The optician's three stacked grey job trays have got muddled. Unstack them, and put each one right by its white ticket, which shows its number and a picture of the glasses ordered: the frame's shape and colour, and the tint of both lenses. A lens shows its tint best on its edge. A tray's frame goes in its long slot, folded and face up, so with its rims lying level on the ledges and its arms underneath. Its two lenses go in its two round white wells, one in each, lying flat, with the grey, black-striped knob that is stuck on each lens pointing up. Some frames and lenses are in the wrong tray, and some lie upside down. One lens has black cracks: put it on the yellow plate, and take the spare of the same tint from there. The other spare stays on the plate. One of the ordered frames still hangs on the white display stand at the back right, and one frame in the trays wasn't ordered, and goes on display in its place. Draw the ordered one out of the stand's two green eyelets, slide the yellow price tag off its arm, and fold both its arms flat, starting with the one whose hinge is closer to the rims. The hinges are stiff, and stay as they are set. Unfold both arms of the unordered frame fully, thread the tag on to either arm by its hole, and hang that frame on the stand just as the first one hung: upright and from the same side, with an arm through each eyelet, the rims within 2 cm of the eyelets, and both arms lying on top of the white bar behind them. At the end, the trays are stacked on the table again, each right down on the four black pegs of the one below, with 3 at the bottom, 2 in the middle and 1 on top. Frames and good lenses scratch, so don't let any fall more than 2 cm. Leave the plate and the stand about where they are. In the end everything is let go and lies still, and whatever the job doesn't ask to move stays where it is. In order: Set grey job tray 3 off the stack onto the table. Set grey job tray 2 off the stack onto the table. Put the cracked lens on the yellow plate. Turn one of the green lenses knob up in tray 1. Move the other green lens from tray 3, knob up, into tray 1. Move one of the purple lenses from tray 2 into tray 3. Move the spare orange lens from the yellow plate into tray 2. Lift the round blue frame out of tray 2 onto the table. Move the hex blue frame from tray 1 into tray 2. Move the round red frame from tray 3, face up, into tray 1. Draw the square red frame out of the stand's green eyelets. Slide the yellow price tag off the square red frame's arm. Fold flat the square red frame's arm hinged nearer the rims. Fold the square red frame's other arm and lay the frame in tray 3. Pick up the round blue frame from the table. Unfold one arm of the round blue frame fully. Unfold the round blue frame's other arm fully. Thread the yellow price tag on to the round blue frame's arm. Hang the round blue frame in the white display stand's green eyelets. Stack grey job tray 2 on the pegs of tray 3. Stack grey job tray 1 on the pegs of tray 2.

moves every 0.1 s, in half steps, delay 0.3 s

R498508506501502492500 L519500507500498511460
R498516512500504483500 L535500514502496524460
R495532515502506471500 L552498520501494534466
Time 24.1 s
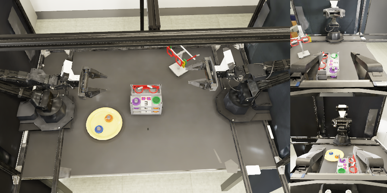C559 R542716408400495492492499600063 L458724403600502502502500400063

R493536514500506464500 L560500521503494541485
R494538513499506460500 L563506520501496545495
R494538513499506460500 L561508519501496547500
R494536513499506460500 L559512519501498547500
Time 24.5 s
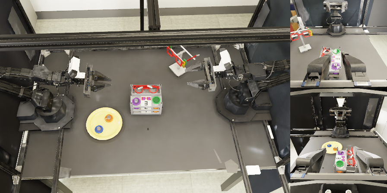C559 R542722410400508495495498600063 L464726405598518504504501400019

R493534514499506460500 L557514518501498545500
R494534513499506460500 L555514517499500544500
R495534513499506460500 L556514515499500544500
R494530511499504460500 L554518517497500544500
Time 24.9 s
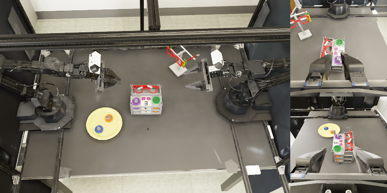C559 R542731412406534498498499600063 L474729409588546506506502400016

R494528511499504460500 L554518517498500542500
R495524509497504465500 L552522516498502542500
R495518507498504470500 L551522518498502542500
R497508503500502483500 L553526518498502542500
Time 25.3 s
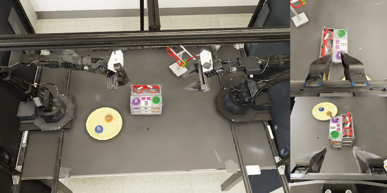C559 R542739415418558501501500600063 L483736411571571506505503400016

R499496497 L553526518496502541500
R497488497 L535510510498502525500
R495488496 L528510510498502518500
R495488496 L529510508498502518500
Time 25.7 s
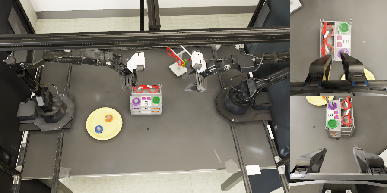C559 R542744416430571502502500600063 L492744414547588503504502400016

R493486495 L529512508498502518500
R493486495 L521504505500502513500
R493486495 L515500505501502504500
R496488494 L511496504
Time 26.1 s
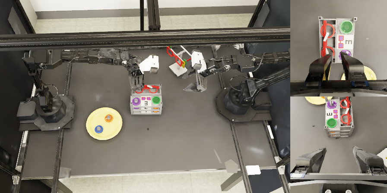C559 R543744416430572502503500600063 L497750416532595501503500400016

R497494497 L511496504501502498500
R499494497 L511494504
L510492501501502498500
L510490501
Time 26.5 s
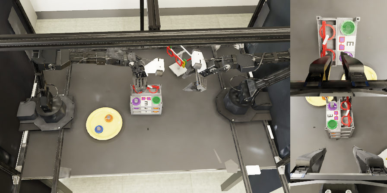C559 R542743416429571502503500600063 L499755416525597500503499400016

L509490503
L509486503
L508480503500502494500
L506478502
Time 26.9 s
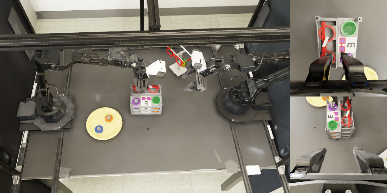C559 R542742415429571502503500600063 L499757417523597500502499400016

L506476502
L506476500
L506476502
L504478501
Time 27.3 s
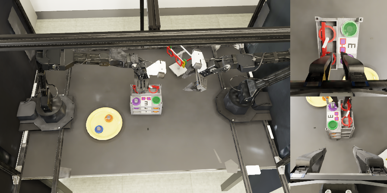C559 R542742415429570502503500600063 L500758417523597500502499400016

L504480501
L502486501
L503490499
L500496500
hold
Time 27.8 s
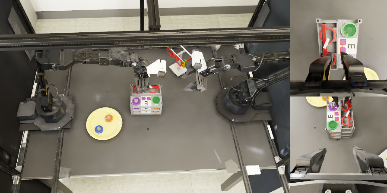C559 R542742415429570502503500600063 L500756417524597500502499400016

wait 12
L500512500
L500522500
L500540500
L497552501
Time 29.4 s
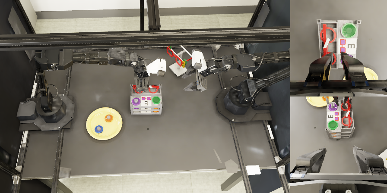C559 R542742415429570502503500600063 L501755417525597500501499400016

L496546501
L494548500500500506500
L494546498500500506500
L494546500500500506500
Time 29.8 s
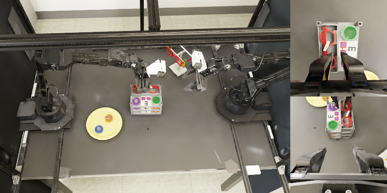C559 R542742415429570502503500600063 L502758417528596500502500400016

L494542500500500506500
L494536500500500506500
L494536500500500506500
L494536500500500506500
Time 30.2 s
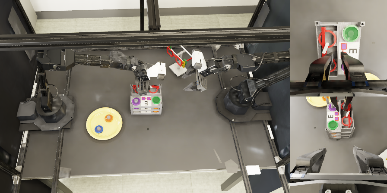C559 R542742415429570502503500600063 L502762417528596500502500400016

L494540498
L492538499
L492532499
L492526499
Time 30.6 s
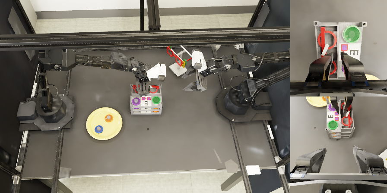C559 R542742415429570502503500600063 L502765418528596500502500400016

L492522499
L492522499
L492524499
L492522499
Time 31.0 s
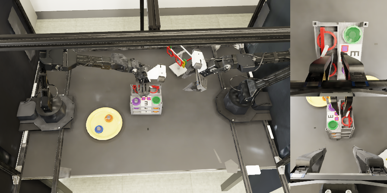C559 R542742415429570502503500600063 L502766418528596500502500400016

L494516500
L496510501
L496506499
L498504499
hold
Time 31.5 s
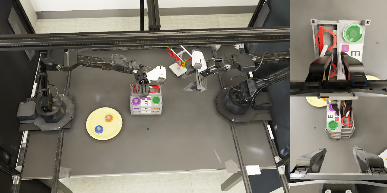C559 R542742415429570502503500600063 L502769418525597500502500400016

hold
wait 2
L500500500500500500484
L500498500500500500484
hold
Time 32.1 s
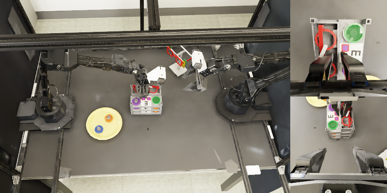C559 R542742415429570502503500600063 L501769418525597500502500400016

hold
hold
hold
L506480494501500496498
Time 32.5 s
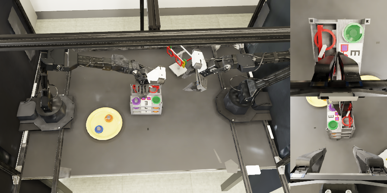C559 R542742415429570502503500600063 L501769417525597500502500400003

L512462489501502492498
L512446483501502492498
L514432477501502490498
L515430450500502487498
L514436429500502487498
L514444422500502487498
L514460418501504490498
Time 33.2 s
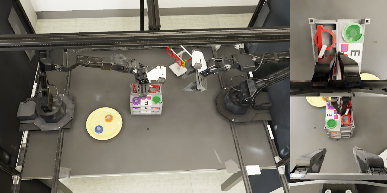C559 R542742415429570502503500600063 L501765416525597501502500400003

L514476416501502492498
L513486414500502494498
L513486439500502494498
L512502441499502497498
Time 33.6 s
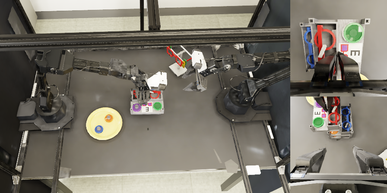C559 R542742415429570502503500600063 L502761403527596501502500400003

L515516438
L515520433
L509536444501502498498
L504556465
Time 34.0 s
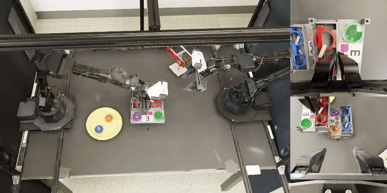C559 R542742415429570502503500600063 L503763392527596501502500400003

L500564483500500500498
L499562496
L500550494
L502540494
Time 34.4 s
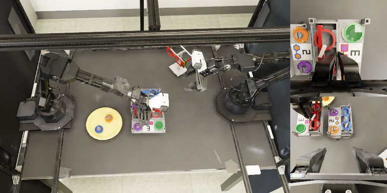C559 R542742415429570502503500600063 L504771384527596501501501400003

L501530496
L501524496
L502518494
L501516496
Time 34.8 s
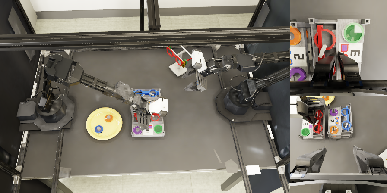C559 R542742415429570502503500600063 L503781384526597501502501400003

L499514496
L501512496
L501510496
L501510496
